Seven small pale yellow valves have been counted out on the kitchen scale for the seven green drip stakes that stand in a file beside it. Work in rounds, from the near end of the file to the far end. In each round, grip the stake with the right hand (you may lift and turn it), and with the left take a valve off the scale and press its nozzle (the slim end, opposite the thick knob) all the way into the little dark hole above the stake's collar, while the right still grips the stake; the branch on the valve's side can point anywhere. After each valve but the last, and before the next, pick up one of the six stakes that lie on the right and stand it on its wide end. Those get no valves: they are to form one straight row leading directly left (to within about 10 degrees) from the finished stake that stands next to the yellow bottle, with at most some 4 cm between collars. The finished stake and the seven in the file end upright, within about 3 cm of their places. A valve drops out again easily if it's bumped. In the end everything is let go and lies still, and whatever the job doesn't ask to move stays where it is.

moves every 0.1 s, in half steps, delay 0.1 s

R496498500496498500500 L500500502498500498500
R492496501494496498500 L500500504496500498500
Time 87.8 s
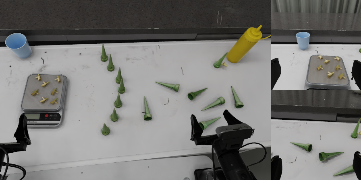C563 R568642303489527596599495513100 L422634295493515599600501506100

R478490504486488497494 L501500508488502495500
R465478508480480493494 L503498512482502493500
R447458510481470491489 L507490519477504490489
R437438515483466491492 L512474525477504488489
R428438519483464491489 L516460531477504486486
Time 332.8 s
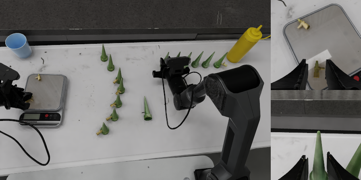C563 R545667372484528595599500517026 L421660325526583549588500452025

R507482460
R510472443
R509460434
R500450440498496496500
R494450447497492492500
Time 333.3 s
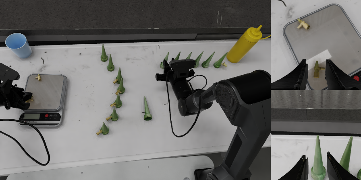C563 R546659364483526595598501518026 L421660325526583549588500452025

R474474466487488479500
R457500479478484470500
R442516492471480464500
R436518501469478464500
R435518505466476465500
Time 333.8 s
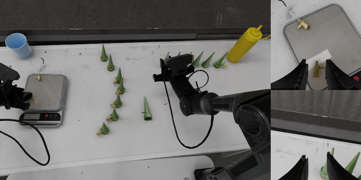C563 R539651360477534591595489528026 L421660325526583549588500452025

R434520503464474465500
R436520501464472467500
R434518499464470469500
R434518497464466473500
R434520495464464475500
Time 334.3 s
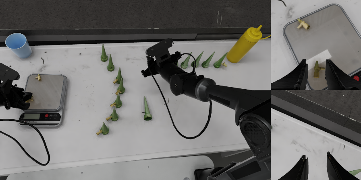C563 R526650362471555578585478547026 L421660325526583549588500452025

R434526493462462477500
R437534489462460477500
R437534485463456479500
R437530483463456483500
R437528483463454487500
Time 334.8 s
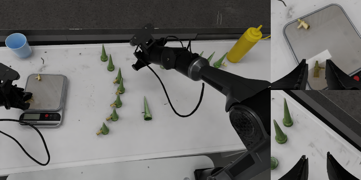C563 R513649365462571559567478571026 L421660325526583549588500452025

R441526482463454489500
R443524480465452491500
R446522476466452494500
R446518472468452498500
R450516470470454500500
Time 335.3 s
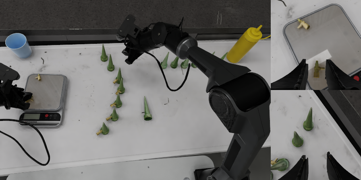C563 R502650367454581535542485589026 L421660325526583549588500452025

R460514467474462500500
R467512463476466502505
R469508464478468504505
R471506464478470504500
R471504462478472504500
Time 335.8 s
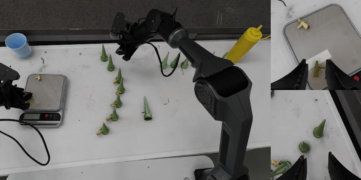C563 R496651368449584520523490597031 L421660325526583549588500452025

R477502460480478505500
R477502458480476505500
R475500458481474507500
R475500458479476507500
R481500457479480507500
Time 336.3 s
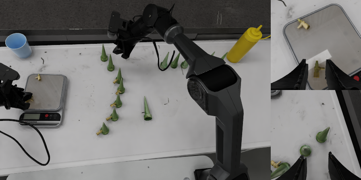C563 R493652369448584513512492599031 L421660325526583549588500452025

R485498457481486507500
R489498457482488505500
R489496457482490505500
R489496457482490505500
R489498457482490505500
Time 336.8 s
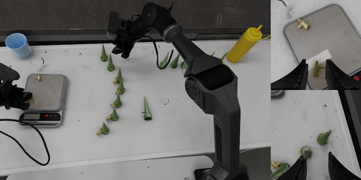C563 R493652368447584511508493599031 L421660325526583549588500452025

R491498461484492505500
R494498471488494503500
R497500480492496501500
R499500488
R500500494
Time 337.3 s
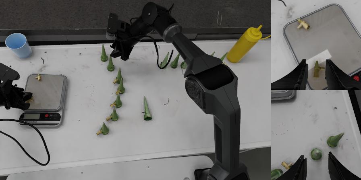C563 R491651364445583503506500600031 L421660325526583549588500452025

R500500496
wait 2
R498508500 L498500498
R496518500 L498500496
R492534501 L495502488
R490544505 L493502481
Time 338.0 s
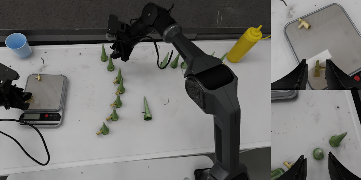C563 R491652363445583502505501600031 L421660325526583549588500453025

R489540507 L495500484
R488542505 L495496484502504502500
R490538503 L495496484
R490536503 L495496484
R490534503 L497496484
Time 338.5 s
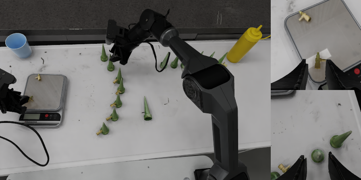C563 R490658364445583502505500600031 L419661322526583549588500453025

R492526501 L499496488
R492524501 L499498488500504500500
R492524501 L497498488
R492528501 L497498486
R492528501 L499498486
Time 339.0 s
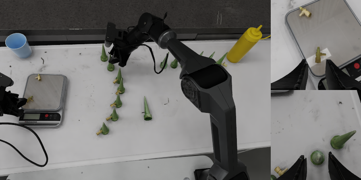C563 R489662364444583503505500600031 L417660320526583549588500453025

R494522502 L503498490
R494516500 L505498492
R496512500 L504498494
R496510500 L504498496
R496510500 L504498496
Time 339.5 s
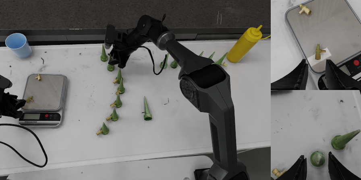C563 R489664364445583502505500600031 L417660318526583549588500452025

R496510502 L504498496
R496508500 L504498496
R498506500
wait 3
L502508504
L503516508500502500500
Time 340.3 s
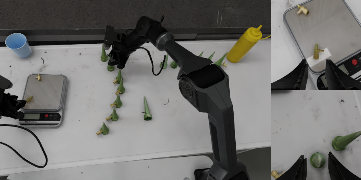C563 R488665364445583503505500600031 L418660318527583549587500451025

L505524512
L505528516
L507528517
L507526517
L505522512
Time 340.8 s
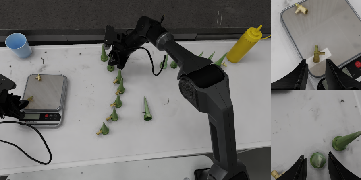C563 R488665364445583503505500600031 L418664319527583548587501450025

L505520510
L505520510
L507520511
L505516508
L504512506
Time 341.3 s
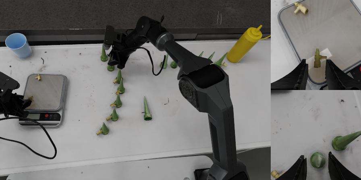C563 R488665364445583503505500600031 L419667321527583549587501451025

L504508504
L504506502
L504506502
L504506502
L502504502
hold
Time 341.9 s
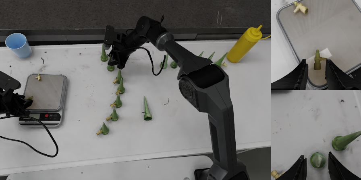C563 R488665364445583503505500600031 L419668322527583548587500451025

hold
hold
hold
R500500500500500500469
R500500500500500500469
R500500500500500500483
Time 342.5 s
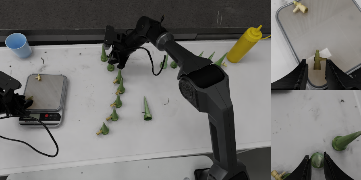C563 R488665364445583503505500600014 L419668322527583548587500451025

R500500500500500500490
R500500500500500500491
R500500500500500500491
R502496506500506500491
R501494510500514500491
R499484520502530502491
R496478528504542502491
R491476519504546502491
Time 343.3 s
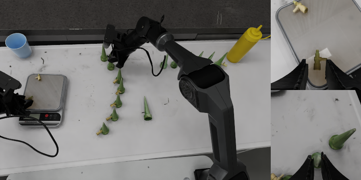C563 R488665366445583507515501599011 L419668322527583548587500451025

R485474507504544502491
R482476499504542502491
R480480495504540502491
R480480495504540502491
R480480497506538502491
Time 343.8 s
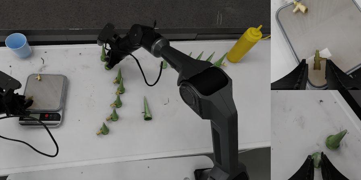C563 R485664365450584521542503590011 L419668322527583548587500451025

R482480499506538500491
R484482499506536500491
R482480501508534501491
R480478503510532503491
R482478505512530503491
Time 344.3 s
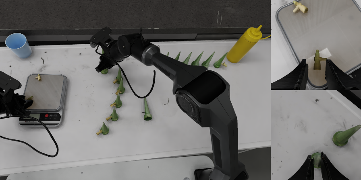C563 R481664361458585530564505577011 L419668322527583548587500451025

R484478505512530501491
R487478509512530501491
R491478511512530501491
R489478515514526503491
R487478517516522505491
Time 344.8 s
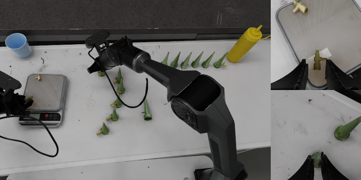C563 R479665359467586538579504561011 L419668322527583548587500451025

R485484515516514503491
R483488515516506503491
R483492513514502501491
R487498513512498501491
R489502511512496499491
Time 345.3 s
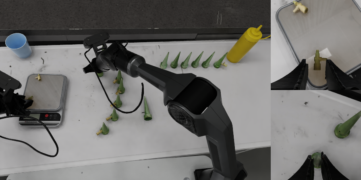C563 R478665358470585543586504551011 L419668322527583548587500451025

R491502511512494499491
R493502512512494497491
R495502512510494497491
R495502512510494497491
R495500512510494497491
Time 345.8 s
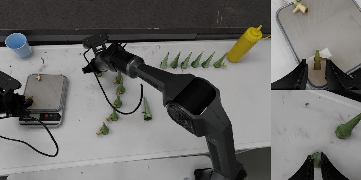C563 R477665358470585544586504551011 L419668322527583548587500451025

R497502512510494497491
R497500510508496497491
R499500508506498498491
R502500504
hold
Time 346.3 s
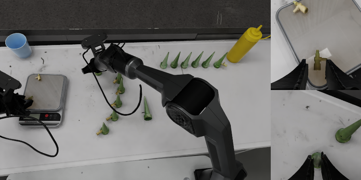C563 R476665360470583547585501553011 L419668322527583548587500451025

hold
hold
hold
R502500500498500500533
R502502500498500500533
R502500500500500500524
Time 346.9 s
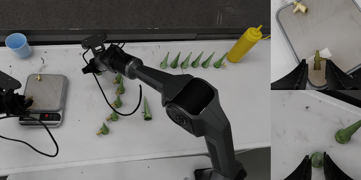C563 R476665360470583547585501553027 L419668322527583548587500451025

R500494502500500500506
R498490502
R498488504
R498488504
R494488502502492502500
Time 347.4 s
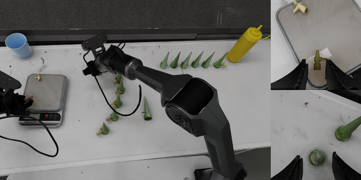C563 R477667359471584546585500553042 L419668322527583548587500451025

R492490499502486502500
R490490497502474500506
R488490497504466502506
R490488497504460502506
R492488497504460502500
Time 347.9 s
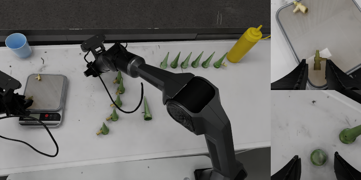C563 R476667359465585541576500565047 L419668322527583548587500451025

R496490498504460502500
R496492496502460502500
R497494492500458502500
R497498490500458502500
R495500490500456502500
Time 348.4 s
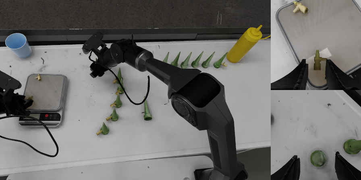C563 R476666359455584530554498584049 L419668322527583548587500451025

R495504492498456502500
R495510490496456502494
R495512486494456502494
R495512486494456504492
R493510485492456503495
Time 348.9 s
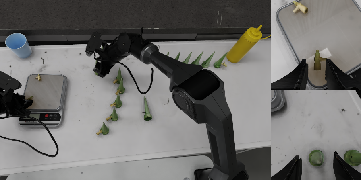C563 R477667359448584517525496597044 L419668322527583548587500451025

R493508489492466505494
R492506493492474505500
R491502491492486505500
R489500485492494505500
R487498481489498507500
